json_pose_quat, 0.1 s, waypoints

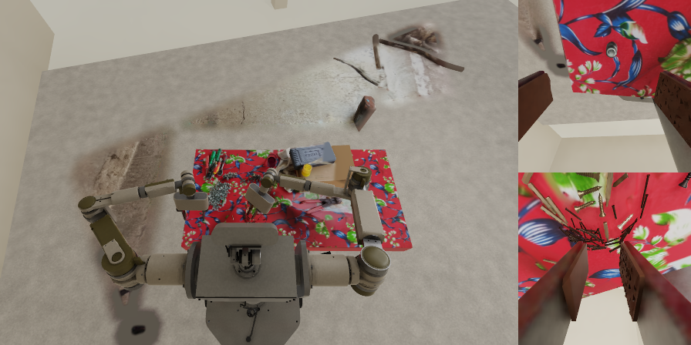R 339 7 51, -37 33 -87, -66 -75 0, 25. L 301 289 121, -27 7 -96, 2 -100 -8, 84. Camera -117 -29 1349, 48 0 -88, 1 -100 1
{"right": {"position": [0.339, 0.007, 0.051], "rotation": [0.091, -0.904, 0.342, 0.238], "gripper": 0.025}, "left": {"position": [0.301, 0.289, 0.121], "rotation": [0.037, -0.990, -0.017, 0.137], "gripper": 0.084}}

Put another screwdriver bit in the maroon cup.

{"right": {"position": [0.338, 0.008, 0.047], "gripper": 0.026}, "left": {"rotation": [0.038, -0.990, -0.016, 0.138]}}
